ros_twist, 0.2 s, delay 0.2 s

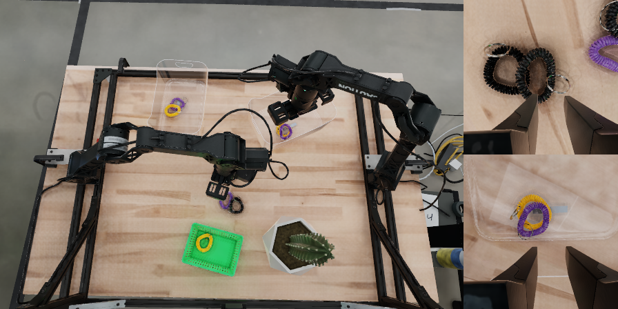R 173 -182 129, -2 -3 -100, 44 -90 1, 21. L 4 34 60, 0 3 -100, -96 30 1, 19. Camera -214 21 981, 29 -1 -96, 1 -100 1

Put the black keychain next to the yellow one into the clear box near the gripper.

right_twist: {linear: {x: 0.000, y: 0.000, z: 0.000}, angular: {x: 0.00, y: 0.00, z: 0.00}}
right_gripper: {position: 0.022}
left_twist: {linear: {x: -0.005, y: -0.001, z: -0.094}, angular: {x: 0.02, y: -0.01, z: -0.05}}
left_gripper: {position: 0.020}
